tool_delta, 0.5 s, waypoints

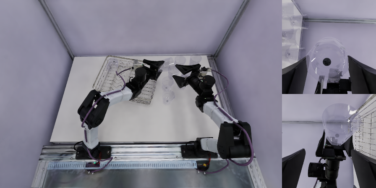R 187 677 544, -51 0 86, 0 100 0, 89. L 104 703 602, 52 7 85, 6 -100 5, 70. Camera 948, -1 86 51, 100 2 0

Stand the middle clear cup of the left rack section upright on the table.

R501504501499499501501 L495519497493498498483
